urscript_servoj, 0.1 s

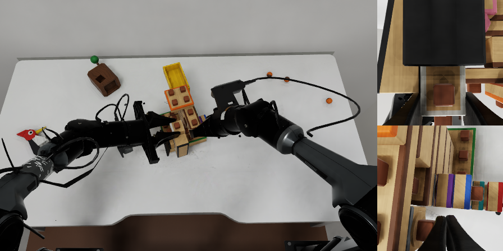R joints 36 98 -68 11 32 5, 337 -47 163, 38 39 -84, 41 -89 -22, 0. L joints -14 91 -48 -89 49 -58, 307 46 208, 27 -88 -40, 96 29 0, 31. Camera -1 4 850, 44 0 -90, -2 -100 -1
servoj([0.6215, 1.7166, -1.1848, 0.1931, 0.5553, 0.0920]) # right
rq_move(255) # right
servoj([-0.2484, 1.5866, -0.8320, -1.5456, 0.8571, -1.0163]) # left
rq_move(175) # left

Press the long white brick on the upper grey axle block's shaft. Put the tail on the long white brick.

servoj([0.6218, 1.7175, -1.1853, 0.1917, 0.5552, 0.0930]) # right
servoj([-0.2462, 1.5932, -0.8315, -1.5510, 0.8548, -1.0113]) # left
rq_move(255) # left
